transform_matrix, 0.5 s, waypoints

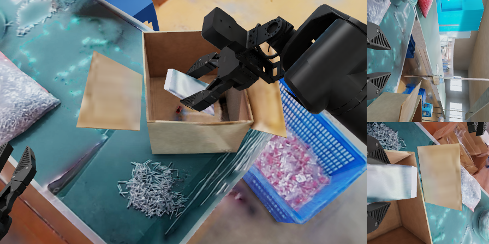R 530 -22 255, 8 62 -78, 99 -14 -2, 64. L 385 327 238, 98 -16 -15, -16 -99 2, 40. Camera 164 -3 863, 43 -1 -90, 1 -100 2
right matrix: 0.123 0.989 0.077 0.530 0.772 -0.144 0.619 -0.022 0.623 -0.017 -0.782 0.255; gripper: 0.064
left matrix: 0.147 -0.163 0.976 0.385 -0.003 -0.986 -0.165 0.327 0.989 0.021 -0.145 0.238; gripper: 0.040

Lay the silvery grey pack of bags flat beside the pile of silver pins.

right matrix: 0.217 0.974 0.068 0.409 0.735 -0.208 0.646 0.015 0.643 -0.090 -0.761 0.273; gripper: 0.045
left matrix: 0.146 -0.164 0.976 0.385 -0.003 -0.986 -0.165 0.327 0.989 0.021 -0.144 0.238
